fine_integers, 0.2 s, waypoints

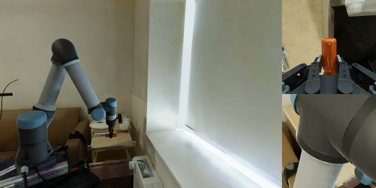R 472 -40 87, 18 23 -95, -61 -74 -30, 29. Camera -208 -836 540, 79 60 -13, 60 -80 2
47221,-4050,8730,-26846,9625,-1375,2860

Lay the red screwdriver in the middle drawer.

47714,-4694,1585,-25993,9324,-1717,11
